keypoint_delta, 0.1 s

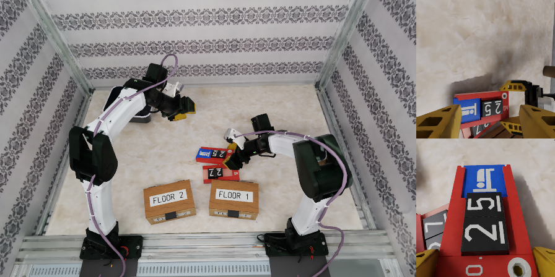R 52 834 481, -77 64 10, 27 18 94, 70. L -93 712 592, 65 74 18, 76 -64 -9, 44. Camera 893, -2 83 56, 100 3 0

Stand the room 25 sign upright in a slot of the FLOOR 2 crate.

R500473498488487563511482530 L528516515514473512518492494
